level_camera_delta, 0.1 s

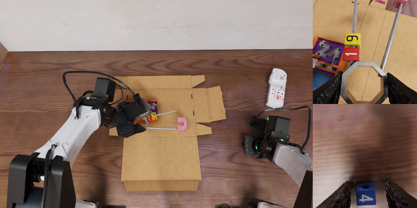R 354 801 279, 3 91 41, 100 -1 -5, 39. L -65 696 320, 61 77 17, 29 -3 -96, 52. Camera 818, -1 87 50, 100 1 0

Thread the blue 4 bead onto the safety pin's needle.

R497501493500500502501 L500500500500500500459
